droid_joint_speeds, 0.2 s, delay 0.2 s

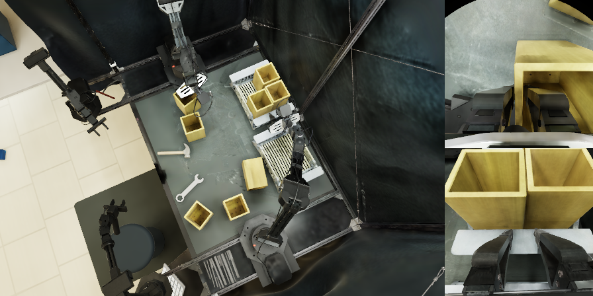R joints -42 27 7 79 35 -105, 289 38 100, -1 84 -54, 100 3 2, 30. L joints -9 -27 52 2 67 -23, -22 292 100, 0 2 -100, -96 -27 0, 7. Camera -143 -323 1426, 10 22 -97, 91 -41 0

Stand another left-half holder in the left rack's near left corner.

[0.00, 0.00, 0.02, 0.02, 0.00, -0.02, 0.44, -0.02, -0.20, -0.49, 0.00, 0.68, 0.00, 1.00]
